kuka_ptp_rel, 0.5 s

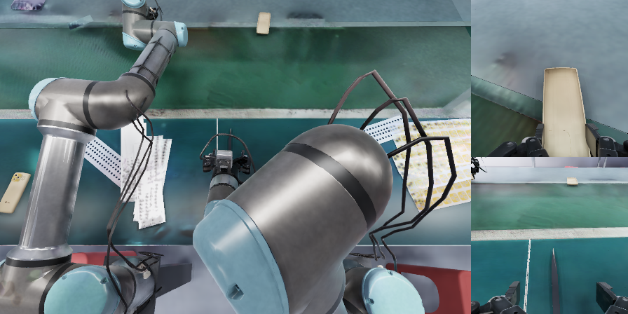R joints 132 -53 137 -219 -125 -150, 400 28 51, 82 -4 -58, -5 -100 0, 87. L joints 84 -14 30 -141 -72 157, 1036 419 35, 59 25 -77, 40 -92 0, 52. Camera 76 0 769, 39 1 -92, 1 -100 -1

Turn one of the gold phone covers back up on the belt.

R: PTP_REL {A1 0.04, A2 -2.58, A3 0.31, A4 2.29, A5 -0.03, A6 0.04}
R: GRIP(87.2)
L: PTP_REL {A1 0.00, A2 -0.18, A3 0.33, A4 -0.17, A5 0.00, A6 0.00}
L: GRIP(12.1)
